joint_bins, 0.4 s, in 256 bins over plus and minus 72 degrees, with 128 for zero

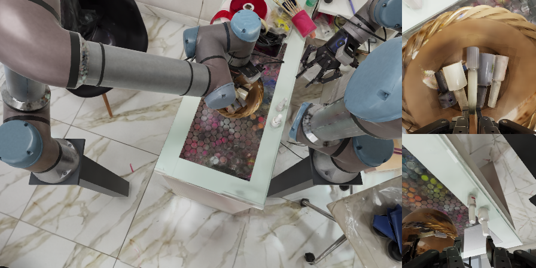R joints 64 -105 132 -77 -71 201, 233 -346 154, -41 56 -72, -81 -59 -1, 37. L joints 12 -60 93 -121 -88 -118, 272 -114 65, 4 4 -100, -65 76 0, 10. Camera -206 -8 897, 33 -1 -95, 0 -100 1

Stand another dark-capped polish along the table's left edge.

128 128 128 128 128 128 108 121 124 149 76 143 181 0
